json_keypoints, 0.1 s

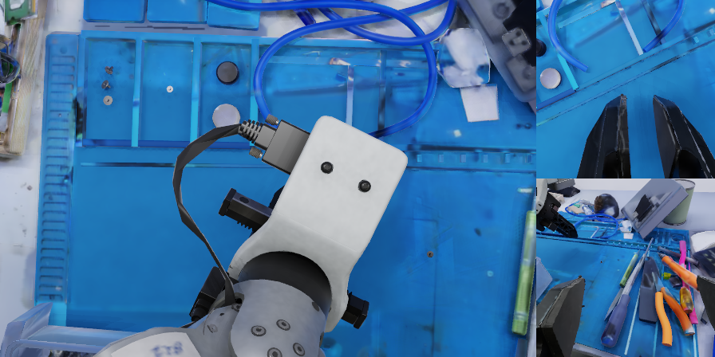R 168 -209 134, 92 27 -28, 26 -96 -4, 80. L 347 -19 41, 47 -20 -86, -42 -91 -1, 18. Camera 352 4 497, 1 2 -100, 3 -100 -2
{"right": {"points": [57.1, -241.1, 167.7, 154.5, -161.1, 136.1, 180.9, -257.2, 131.8]}, "left": {"points": [290.6, 4.7, 144.7, 338.9, -36.5, 41.1, 354.6, -2.3, 41.6]}}

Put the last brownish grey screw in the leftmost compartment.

{"left": {"points": [280.7, -20.9, 142.8, 322.3, -65.6, 37.6, 341.2, -31.6, 37.8]}}
